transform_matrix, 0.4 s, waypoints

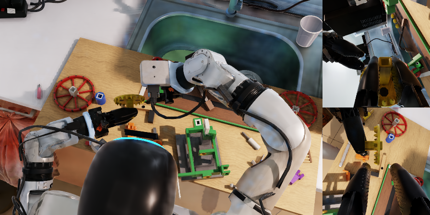R 298 39 192, 1 67 -74, 95 23 22, 29. L 263 76 146, 51 -85 -12, 17 23 -96, 16. Camera -90 -50 860, 47 8 -88, 16 -99 0
right matrix: -0.318 0.948 0.007 0.298 0.706 0.232 0.669 0.039 0.633 0.218 -0.743 0.192; gripper: 0.029
left matrix: -0.842 0.168 0.513 0.263 -0.472 0.235 -0.850 0.076 -0.263 -0.957 -0.119 0.146; gripper: 0.016

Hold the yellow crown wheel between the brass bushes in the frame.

right matrix: -0.337 0.941 0.012 0.294 0.698 0.241 0.675 0.062 0.632 0.236 -0.738 0.168; gripper: 0.028
left gripper: 0.000
